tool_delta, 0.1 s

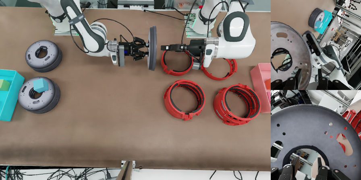R 84 771 502, 100 0 -2, -1 88 -47, 40. L 139 658 437, -94 28 18, -33 -81 -48, 36. Camera 1056, 0 95 33, 100 0 0

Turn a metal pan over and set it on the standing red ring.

R500500500500500500540 L499499534498500499499
